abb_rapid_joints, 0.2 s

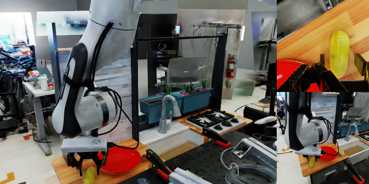R joints 39 60 -11 -101 24 159 38, 536 269 32, 0 0 -100, 46 89 0, 55. Camera -82 456 517, 81 -52 -28, -54 -84 0
MoveAbsJ [39.4,59.9,-11.2,-100.9,24.3,159.0,37.9], vmax, fine, tool0;
g_MoveTo 55.4;

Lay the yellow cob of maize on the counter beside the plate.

MoveAbsJ [41.5,51.3,-13.5,-106.8,23.4,155.9,38.4], vmax, fine, tool0;
g_MoveTo 55.9;
